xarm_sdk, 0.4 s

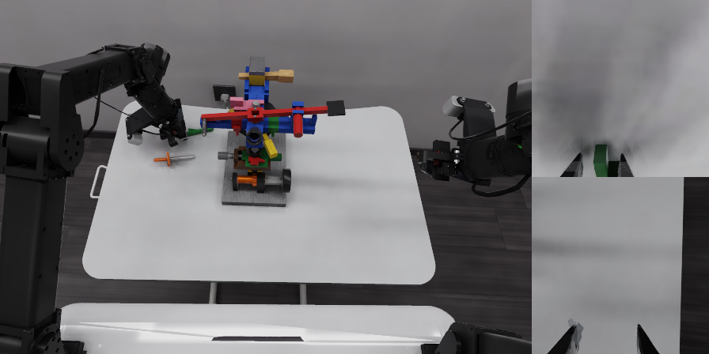R 306 -307 190, 40 20 -89, 2 -98 -22, 34. L 494 185 15, 7 -25 -97, 96 28 0, 23. Camera 0 -1 700, 48 -2 -88, 1 -100 3
right.set_servo_cartesian([305.9, -307.4, 190.1, -166.4, -23.1, -4.5])
right.set_gripper_position(331)
left.set_servo_cartesian([494.3, 184.6, 15.5, -179.8, 15.2, 106.5])
left.set_gripper_position(227)

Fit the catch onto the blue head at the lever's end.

right.set_servo_cartesian([305.9, -307.5, 190.1, -166.5, -23.1, -4.5])
right.set_gripper_position(342)
left.set_servo_cartesian([494.7, 183.8, 15.2, -179.8, 15.2, 107.1])
left.set_gripper_position(0)
